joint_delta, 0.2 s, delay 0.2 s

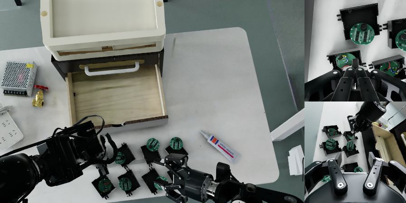R joints 22 -44 23 113 3 -9 -6, 281 -53 151, 40 74 -53, 84 -7 54, 61. L joints -84 2 33 -64 -87 40 16, 347 121 42, -1 -1 -100, -96 -29 1, 0. Camera 193 -29 1048, 32 -3 -95, -10 -100 0

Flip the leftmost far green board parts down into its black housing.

R500500500500500500500501 L514462544554496467518500
